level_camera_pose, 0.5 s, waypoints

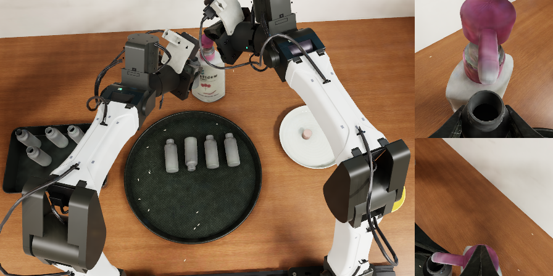R -9 612 492, -71 50 50, 57 -1 82, 0. L -47 686 454, 55 55 63, 78 -6 -63, 30. Camera 891, -2 93 37, 100 2 0
R498653373429550550557499582000 L488672364555555563578494437030

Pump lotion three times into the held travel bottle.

R499669373432556547558503581000 L488672364555555563578494437000
